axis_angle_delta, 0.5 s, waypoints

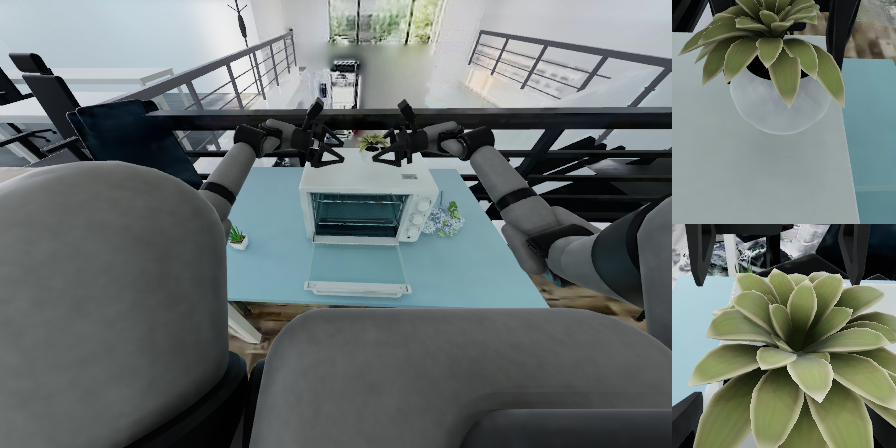R 601 -48 361, 3 96 -28, 100 -3 0, 61. L 601 54 366, -1 -96 -29, -100 1 1, 90. Base. Camera 60 62 642, 68 1 -73, 0 -100 -1

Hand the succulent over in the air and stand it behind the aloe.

right position: 0.0 0.0 0.0; rotation: -0.40 -0.70 -0.59 0.1; gripper: 5.7
left position: -0.1 -4.0 -0.6; rotation: 0.11 -0.42 -0.90 0.6; gripper: 8.5
base: 0.0 0.0 0.0
